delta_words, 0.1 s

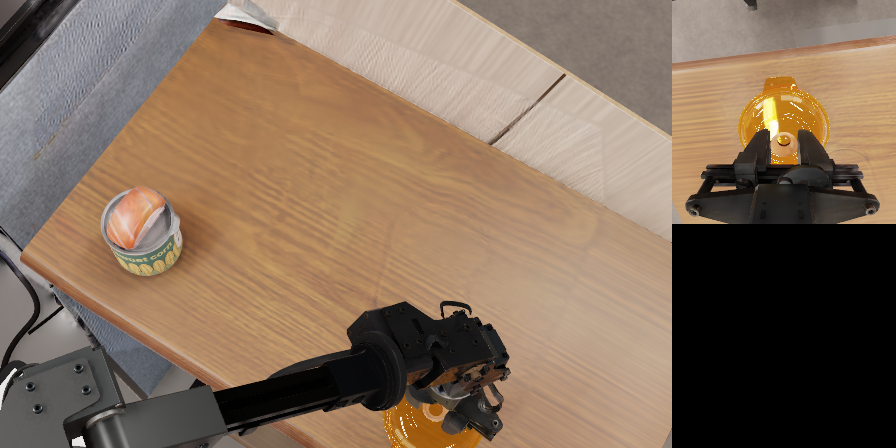R 83 780 177, 1 100 -2, -78 2 63, 23. Camera 845, 0 92 40, 100 0 0

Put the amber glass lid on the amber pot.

R right 0 open 13
